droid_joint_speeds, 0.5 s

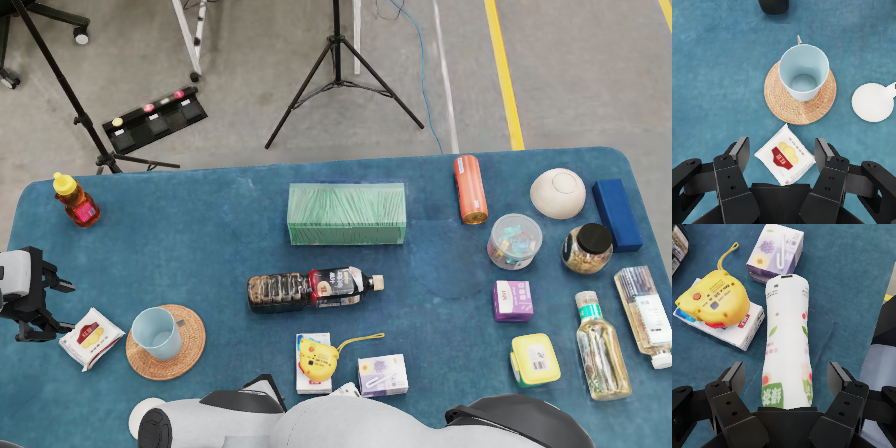R joints 39 7 20 -141 -34 127 105, 268 59 108, 22 -42 -88, -90 -44 -2, 73. L joints 37 -3 -7 -137 -28 128 87, 445 431 212, 16 -33 -93, -98 -14 -12, 59. Camera 54 -42 1178, 49 1 -87, -2 -100 -2

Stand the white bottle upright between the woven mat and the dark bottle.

[0.03, 0.00, -0.03, -0.01, 0.01, 0.01, 0.00, 0.14, 0.00, 0.00, 0.00, 0.00, 0.00, 0.00, 0.00, 0.30]
